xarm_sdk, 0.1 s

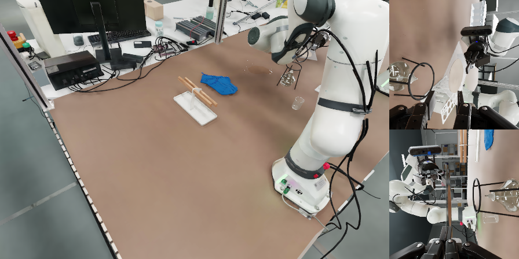R 382 -141 189, -26 97 0, 0 0 -100, 3. L 406 60 224, -13 -90 -41, -5 -41 91, 34. Camera -54 1136 774, 47 -45 -76, -63 -77 7
right.set_servo_cartesian([382.2, -140.7, 189.3, -90.1, 0.1, 14.9])
right.set_gripper_position(26)
left.set_servo_cartesian([406.4, 59.7, 224.2, 114.1, 0.5, -7.7])
left.set_gripper_position(330)

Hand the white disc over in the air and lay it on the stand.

right.set_servo_cartesian([382.3, -140.7, 189.1, -90.0, 0.2, 14.9])
right.set_gripper_position(4)
left.set_servo_cartesian([406.9, 57.8, 207.4, 101.3, 0.3, -7.8])
left.set_gripper_position(331)
